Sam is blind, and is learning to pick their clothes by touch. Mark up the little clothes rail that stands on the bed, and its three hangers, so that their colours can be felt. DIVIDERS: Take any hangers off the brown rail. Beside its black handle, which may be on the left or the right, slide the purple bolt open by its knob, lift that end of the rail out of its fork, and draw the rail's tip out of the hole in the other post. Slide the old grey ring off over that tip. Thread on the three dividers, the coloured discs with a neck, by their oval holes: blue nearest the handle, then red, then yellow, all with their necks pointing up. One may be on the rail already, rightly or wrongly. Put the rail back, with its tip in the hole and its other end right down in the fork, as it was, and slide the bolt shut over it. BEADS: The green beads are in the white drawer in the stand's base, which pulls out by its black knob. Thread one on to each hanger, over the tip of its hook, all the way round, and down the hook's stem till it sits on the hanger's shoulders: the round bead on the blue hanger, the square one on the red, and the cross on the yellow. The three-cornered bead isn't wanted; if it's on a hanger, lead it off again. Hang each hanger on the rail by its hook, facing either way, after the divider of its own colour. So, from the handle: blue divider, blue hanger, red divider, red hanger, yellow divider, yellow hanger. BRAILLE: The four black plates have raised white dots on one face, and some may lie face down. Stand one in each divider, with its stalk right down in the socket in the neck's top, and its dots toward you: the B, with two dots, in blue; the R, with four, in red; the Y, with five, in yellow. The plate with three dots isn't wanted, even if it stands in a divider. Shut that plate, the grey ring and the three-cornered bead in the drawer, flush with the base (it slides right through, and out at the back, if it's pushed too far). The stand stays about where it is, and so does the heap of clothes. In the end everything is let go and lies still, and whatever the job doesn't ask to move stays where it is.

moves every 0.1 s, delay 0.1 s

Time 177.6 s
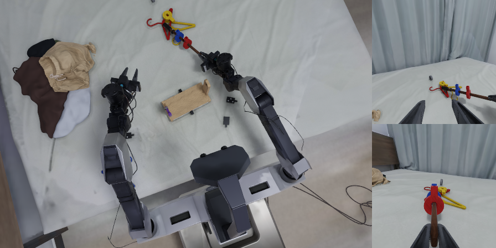C581 R514799385436535568573500568010 L441748345515533593599500484035

R524490497501498500491
R524491497501498499491
R524492497
R524493497501499499491
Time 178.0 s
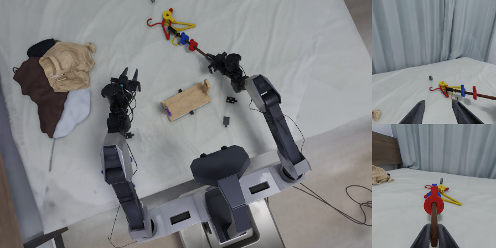C581 R522798381434536566571500571010 L441748345515533593599500484035

R525494498501498499491
R525496498501498499491
R526498499501498500491
R524499499
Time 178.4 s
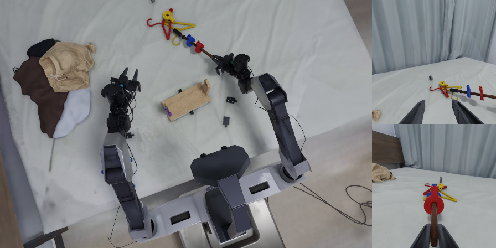C581 R530797379432537563568500573010 L441748345515533593599500484035

R517499501501500499491
R513502502501499499491
R510503502
R512506502
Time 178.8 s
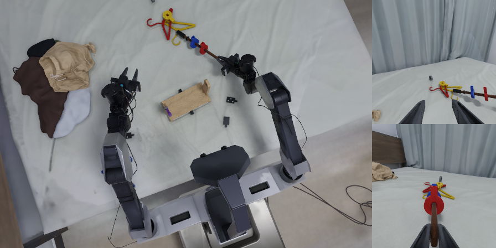C581 R535798379431537562567500574010 L441748345515533593599500484035

R511508501500500499491
R509507500
R506507501
R505507503
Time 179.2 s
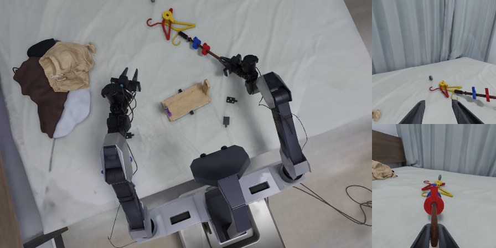C581 R538800379431537562567500575010 L441748345515533593599500484035

R504508504
R504505504
R503502503
R502500502
